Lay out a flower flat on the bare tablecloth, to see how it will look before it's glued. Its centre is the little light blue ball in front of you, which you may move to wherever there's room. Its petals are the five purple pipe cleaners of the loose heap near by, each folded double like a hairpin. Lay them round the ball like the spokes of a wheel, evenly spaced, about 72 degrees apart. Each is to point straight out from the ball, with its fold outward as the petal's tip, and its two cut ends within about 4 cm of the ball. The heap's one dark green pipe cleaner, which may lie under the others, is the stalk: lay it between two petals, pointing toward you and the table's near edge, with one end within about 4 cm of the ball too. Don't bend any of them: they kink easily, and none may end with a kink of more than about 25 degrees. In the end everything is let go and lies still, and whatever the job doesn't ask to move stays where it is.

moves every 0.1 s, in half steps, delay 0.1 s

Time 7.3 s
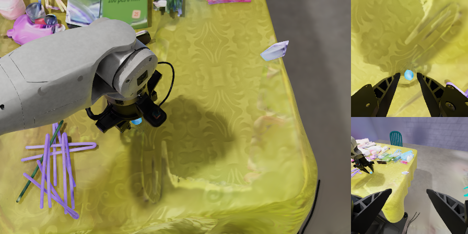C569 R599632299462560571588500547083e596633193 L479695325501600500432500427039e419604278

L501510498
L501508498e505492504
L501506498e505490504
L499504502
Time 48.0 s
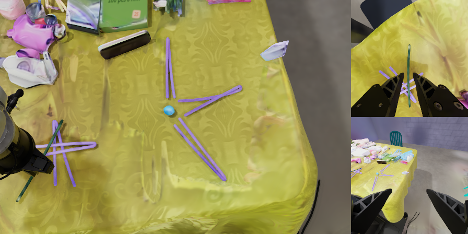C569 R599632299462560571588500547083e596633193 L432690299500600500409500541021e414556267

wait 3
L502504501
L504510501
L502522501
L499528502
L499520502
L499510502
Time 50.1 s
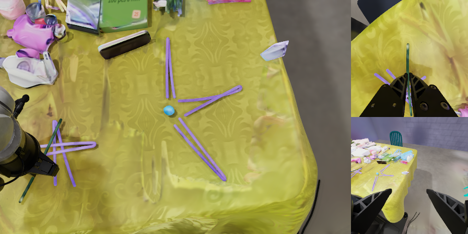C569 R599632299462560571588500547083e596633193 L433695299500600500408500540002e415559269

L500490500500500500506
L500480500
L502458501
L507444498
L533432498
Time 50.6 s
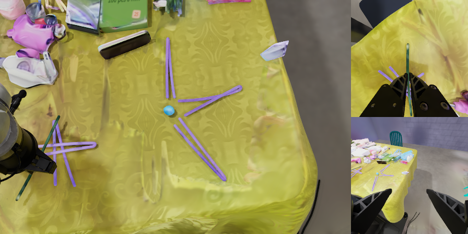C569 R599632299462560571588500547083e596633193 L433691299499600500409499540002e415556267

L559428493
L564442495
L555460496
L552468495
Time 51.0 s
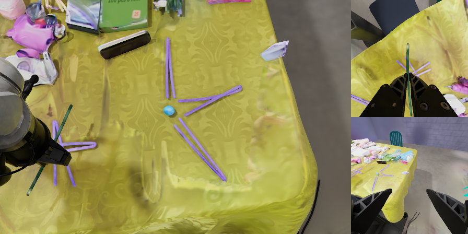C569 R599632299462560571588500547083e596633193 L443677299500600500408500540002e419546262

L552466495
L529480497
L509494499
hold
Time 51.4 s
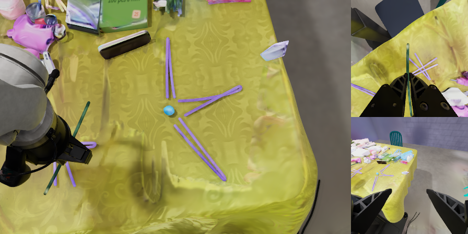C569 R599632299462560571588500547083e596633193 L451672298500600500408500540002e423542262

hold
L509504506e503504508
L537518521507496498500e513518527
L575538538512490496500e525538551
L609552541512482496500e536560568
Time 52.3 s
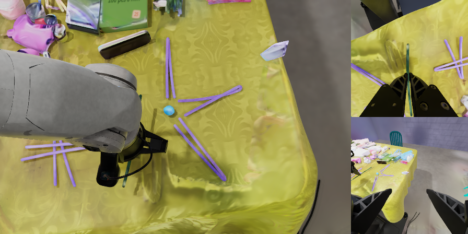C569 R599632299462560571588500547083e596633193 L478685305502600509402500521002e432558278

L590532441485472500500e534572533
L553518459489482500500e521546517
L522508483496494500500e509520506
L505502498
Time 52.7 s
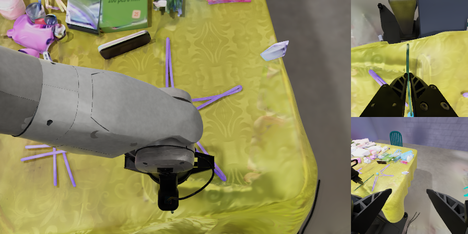C569 R599632299462560571588500547083e596633193 L497692294500600500400500501002e439572285

hold
hold
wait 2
L499512502
L500524500
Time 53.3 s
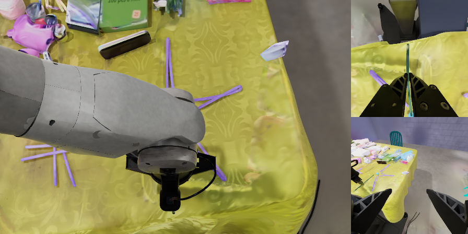C569 R599632299462560571588500547083e596633193 L498692294500600500400500501002e440573286

L498530499
L500518500
L500506500500498500514
L500500500500498500514
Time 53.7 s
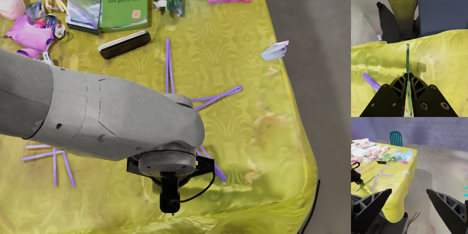C569 R599632299462560571588500547083e596633193 L497696294500600500400500501004e441576286

L500500500500500500510
hold
hold
hold
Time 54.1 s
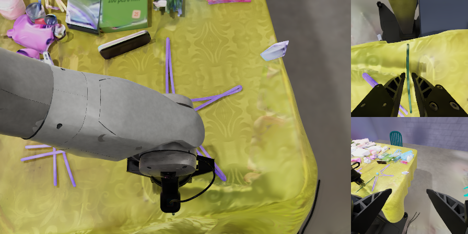C569 R599632299462560571588500547083e596633193 L497696294500600500400500500015e441576286

hold
L500490500
L500480500
L498464499
L494452500
L471442508500484500517
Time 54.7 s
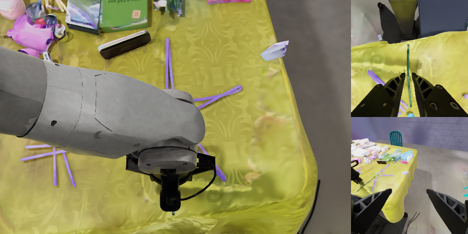C569 R599632299462560571588500547083e596633193 L497692295500600500400500500015e439572285

L450436512500468500517
L428438519500462500509
L420440522501464498500
L447466514500478500500
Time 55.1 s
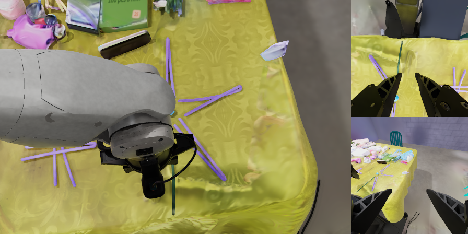C569 R599632299462560571588500547083e596633193 L486679298500600500402500479031e428565280

L484490502500494500500
L500500496
hold
hold
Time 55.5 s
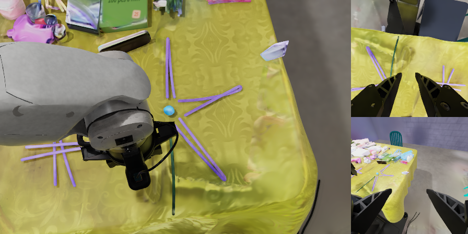C569 R599632299462560571588500547083e596633193 L482676299500600500404500473031e423562276

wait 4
L499502502501494498500e498502499
L498506510500476494500e490508498
L493512523498452488500e480516496
L483520538497430486500e471524493
L464524548498416488500e463530490
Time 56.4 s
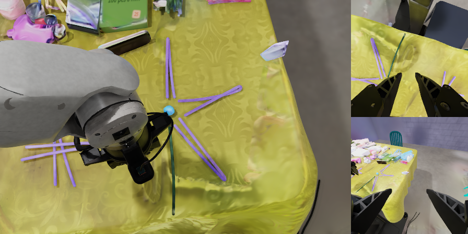C569 R599632299462560571588500547083e596633193 L481678302506600500414505450031e420564275

L442530550498408493500e459532484
L420536546496404499500e458532481
L401540534494406504500e461532480
L394540518494416509500e463530479
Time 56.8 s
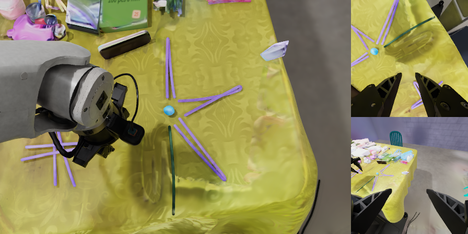C569 R599632299462560571588500547083e596633193 L468684311509600503464506407031e412571272

L400536503493430512500e469526481
L419528492491446512500e478520485
L451516494495468507500e487512490
L479506498499488504500e495504496
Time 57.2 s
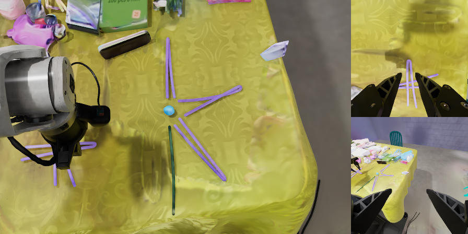C569 R599632299462560571588500547083e596633193 L450690311501600500509500400031e406575268

L495502502
hold
hold
hold
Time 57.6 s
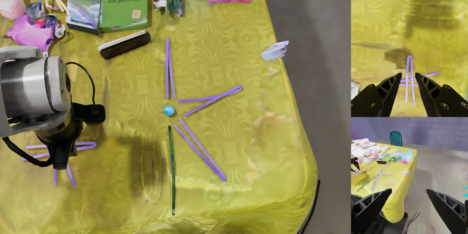C569 R599632299462560571588500547083e596633193 L448691311500600500512500401031e406576268

hold
L497506497
L493512495
L495522496
L496528499
L498520499
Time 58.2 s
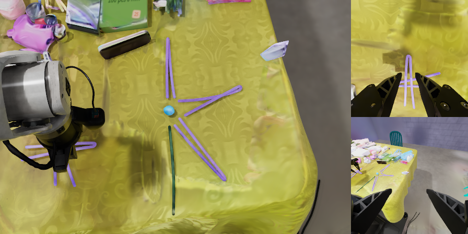C569 R599632299462560571588500547083e596633193 L448693310500600500512500401031e406577268

L499510502
L499508502
L499506502501500498494
L499502502501500498494
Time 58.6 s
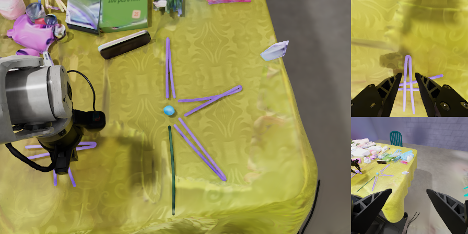C569 R599632299462560571588500547083e596633193 L448696310500600500512500401031e406579269

L499500502500500500488e505494504
L499500502500500500488e505494504
L499498504502500501488
L499498504502500501490
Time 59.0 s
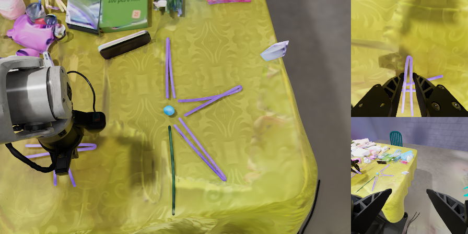C569 R599632299462560571588500547083e596633193 L448697310500600499512499401018e406578269

L500500500500500500494
L502500501500500500494
L500490500500500500494
L500480500500500500504
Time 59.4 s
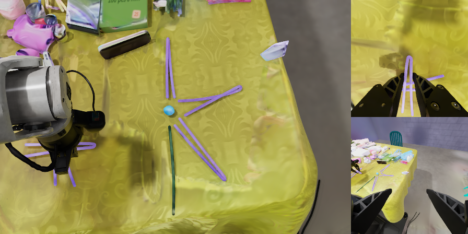C569 R599632299462560571588500547083e596633193 L448696310500600500512500401017e406578269

L503458497
L506444496
L519448495500516500500
L529460492500532500500
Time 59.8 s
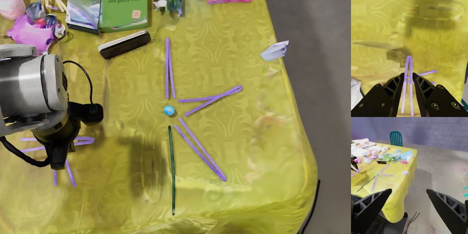C569 R599632299462560571588500547083e596633193 L448688310500600500510500401017e406573267

L541466488500538500500
L546468488500538500500
L530482490498524499500
L509494495498508499500
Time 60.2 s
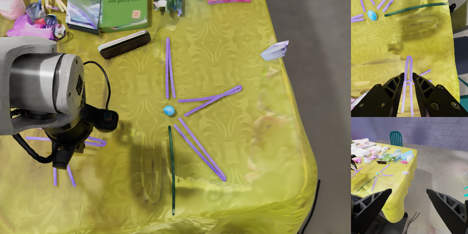C569 R599632299462560571588500547083e596633193 L455681309500600500487501401017e409567268

hold
hold
hold
L502502501500502500500e501502503
L508504507503510499500e503502503
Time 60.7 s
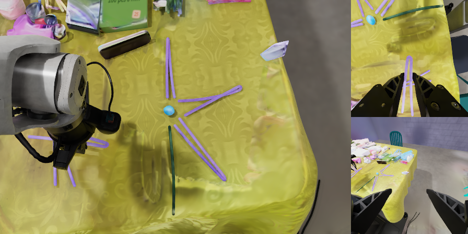C569 R599632299462560571588500547083e596633193 L457681308501600500484500401017e410566268

L518504514506520496500e504504506
L529506518509530493500e506508507
L539508520512540492500e505510509
L547510517512548492500e508514512
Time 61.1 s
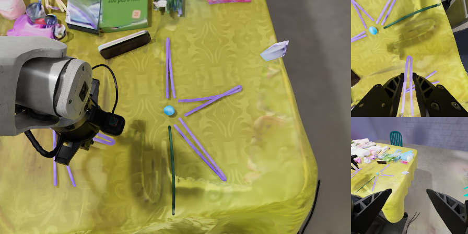C569 R599632299462560571588500547083e596633193 L461681312504600505467506406017e410567269

L553510512510556491500e510514513
L558510506510562491500e509516514
L556512499509566493500e509518514
L553514486508570497500e511518515
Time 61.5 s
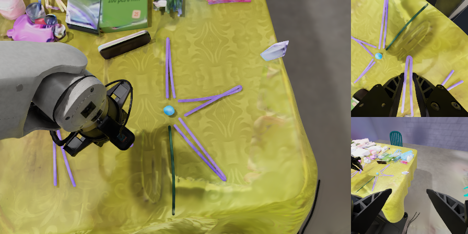C569 R599632299462560571588500547083e596633193 L472683314514599509431516429017e412570272

L547514480507572498500e511518515
L539516472504574501500e512520513
L530518469502572505500e512522513
L518518471502570507500e512520513
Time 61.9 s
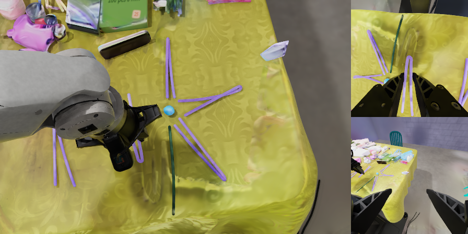C569 R599632299462560571588500547083e596633193 L481686310518598505405518476017e414573274

L507520471501568509500e511520511
L499518476502562512500e511518511
L494518478501556513500e509518510
L489514485501550513500e510516508
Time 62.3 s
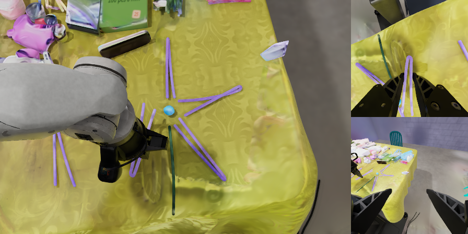C569 R599632299462560571588500547083e596633193 L481689304510599500403510524017e416577277

L485514490501542513500e508514507
L487510495502532512500e507512505
L491508494501522509500e505510504
L496504499500514504500e503506503
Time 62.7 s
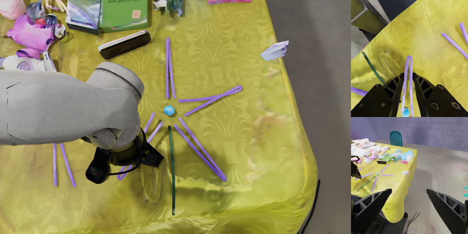C569 R599632299462560571588500547083e596633193 L478692302501600499413501550017e418579278

Le502502501
hold
hold
hold
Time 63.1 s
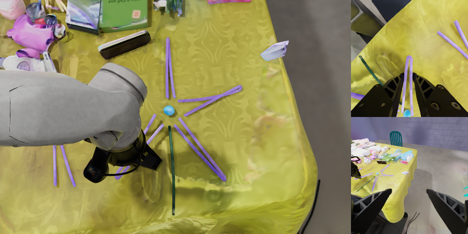C569 R599632299462560571588500547083e596633193 L478692302500600500416500554017e418580278

hold
L501514498
L501524498
L500530500
L500518500
L500506500500498500514
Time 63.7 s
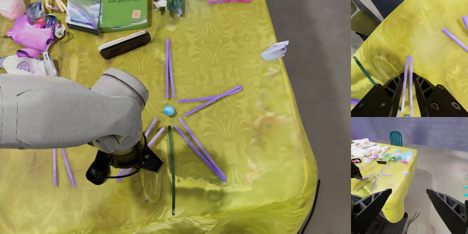C569 R599632299462560571588500547083e596633193 L478696302500600499416500554017e419582279

L500500500500498500514
L500500500500498500510
hold
hold
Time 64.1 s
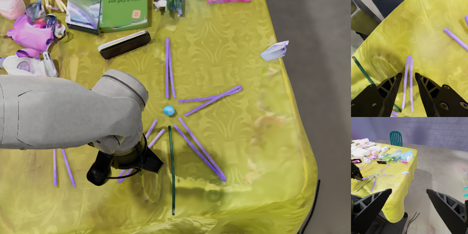C569 R599632299462560571588500547083e596633193 L478696302500600499415500553030e419583279

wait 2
L500490500
L500480500
L497464501
L493452502
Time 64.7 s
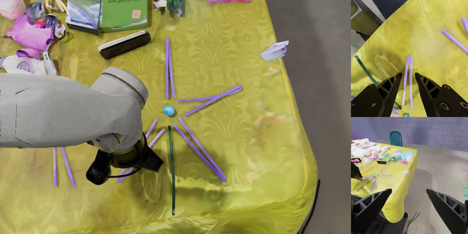C569 R599632299462560571588500547083e596633193 L478694302500600499415500553030e418581278

L481450503502486501506
L468454505502470501506
L453460505500464500500
L446462507500462500500
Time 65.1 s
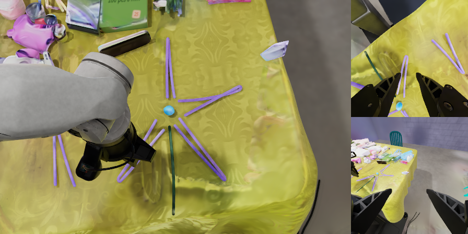C569 R599632299462560571588500547083e596633193 L473685303500600499408500540036e414575275

L465478506500478500500
L490492503
hold
hold
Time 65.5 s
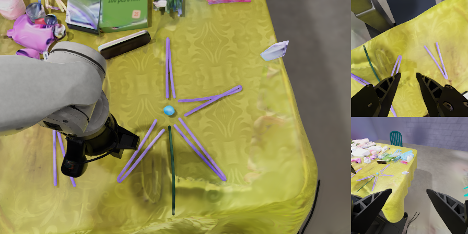C569 R599632299462560571588500547083e596633193 L467681304500600499404500528036e408573270

L472512511501482498500e485506488
L403538528501440498500e455522463
L336562534500408500500e435534442
L349558518499422504500e447530449
L427528506499466502500e477514476
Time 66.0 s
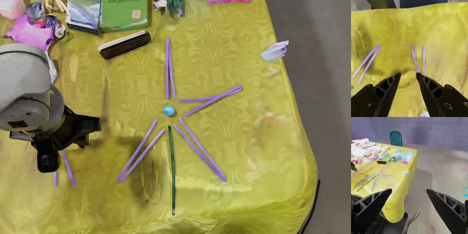C569 R599632299462560571588500547083e596633193 L446689309500600500401500485036e401576264

L487506501500494500500
hold
hold
hold
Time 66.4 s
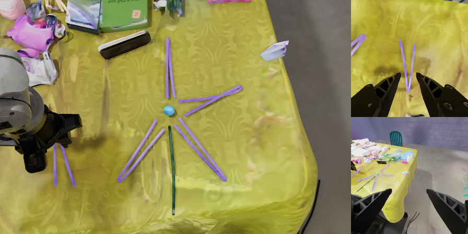C569 R599632299462560571588500547083e596633193 L441691309500600500403500476036e399578261

L501506503
L503512503
L501522503
L499528502
L500520500
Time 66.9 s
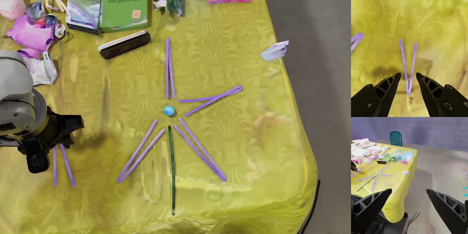C569 R599632299462560571588500547083e596633193 L441694310500600500403500476036e400579262

L500510500
L499508502
L499506502500498500494
L500502500500498500494
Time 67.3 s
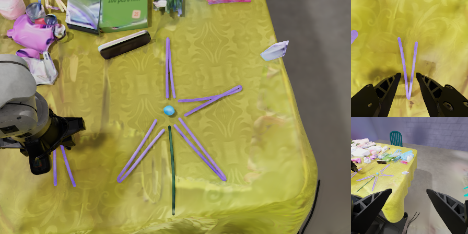C569 R599632299462560571588500547083e596633193 L441696310500600499403500476036e400580263

L500500500500500500488
L500500500500500500488
L500500500500500500488
L500500500500500500488
